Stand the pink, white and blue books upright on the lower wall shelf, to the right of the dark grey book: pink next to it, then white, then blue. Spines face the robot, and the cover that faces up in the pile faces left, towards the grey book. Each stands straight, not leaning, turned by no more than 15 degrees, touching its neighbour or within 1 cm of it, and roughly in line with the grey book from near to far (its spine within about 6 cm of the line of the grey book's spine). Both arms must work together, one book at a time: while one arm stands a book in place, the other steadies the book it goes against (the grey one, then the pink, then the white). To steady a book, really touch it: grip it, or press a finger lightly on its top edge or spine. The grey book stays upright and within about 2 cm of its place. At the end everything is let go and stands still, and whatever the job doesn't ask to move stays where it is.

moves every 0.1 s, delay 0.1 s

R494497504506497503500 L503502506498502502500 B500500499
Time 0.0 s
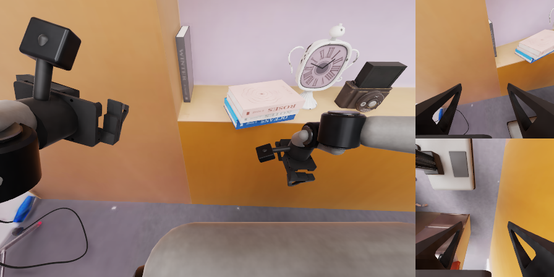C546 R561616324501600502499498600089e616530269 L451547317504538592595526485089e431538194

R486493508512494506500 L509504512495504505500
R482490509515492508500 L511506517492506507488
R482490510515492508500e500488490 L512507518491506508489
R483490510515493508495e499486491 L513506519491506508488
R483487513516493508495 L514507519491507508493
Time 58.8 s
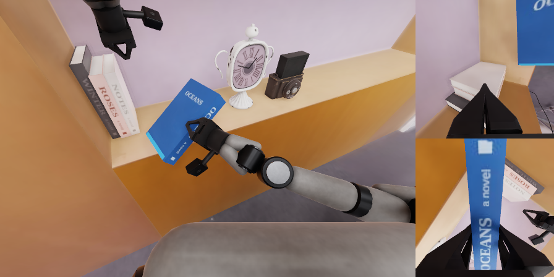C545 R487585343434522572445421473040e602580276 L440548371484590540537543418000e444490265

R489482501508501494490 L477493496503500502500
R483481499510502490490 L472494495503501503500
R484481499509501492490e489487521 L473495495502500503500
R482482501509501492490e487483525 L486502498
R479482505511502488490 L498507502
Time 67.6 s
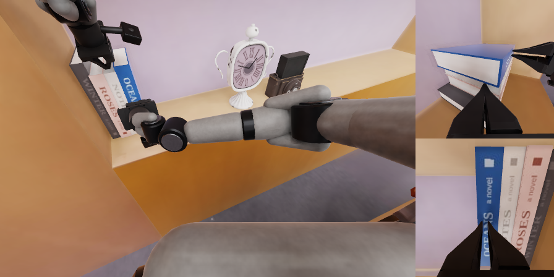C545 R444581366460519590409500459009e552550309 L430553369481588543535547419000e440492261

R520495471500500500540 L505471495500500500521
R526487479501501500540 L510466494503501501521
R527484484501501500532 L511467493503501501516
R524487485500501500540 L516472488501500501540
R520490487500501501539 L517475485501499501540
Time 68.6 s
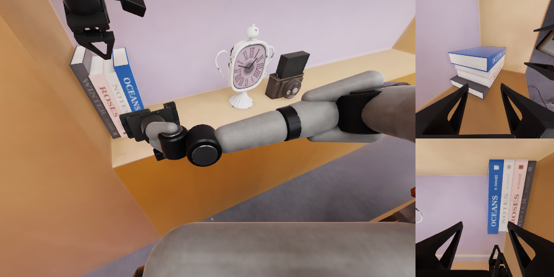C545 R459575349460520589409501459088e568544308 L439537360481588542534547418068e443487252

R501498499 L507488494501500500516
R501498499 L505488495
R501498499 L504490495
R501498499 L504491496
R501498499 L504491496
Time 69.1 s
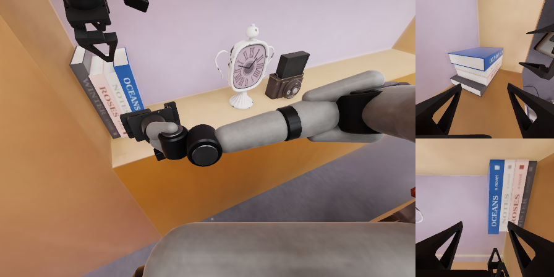C545 R459575349460520589409501459088e568544308 L442535358481589542534546418089e443486250

L504491496
L504492496
L502493497
L501494498
L500495499
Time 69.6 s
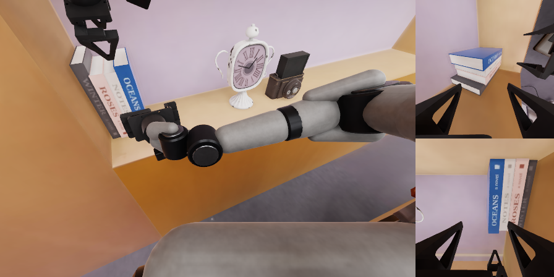C545 R459574349460520590409500459088e568543308 L443533357481589542534546418089e444486249

L500495499
L500495499
L500495499
L500495499
L500496500
L500498500
hold
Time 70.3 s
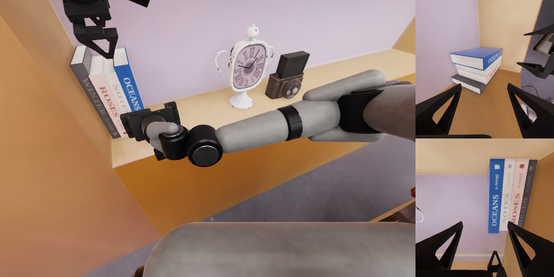C545 R459574349460520590409500459088e568543308 L443532357481588543534547419089e444485248

hold
hold
hold
hold
hold
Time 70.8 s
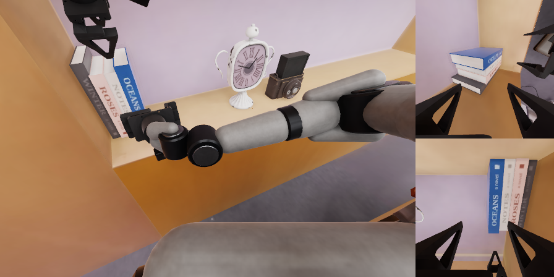C545 R459574349460520590409500459088e568543308 L443532357481588543534547419089e444485248

hold
hold
hold
hold
hold
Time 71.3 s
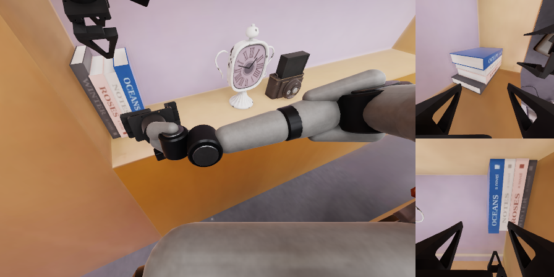C545 R459574349460520590409500459088e568543308 L443532356481588543534547419089e444485248

done
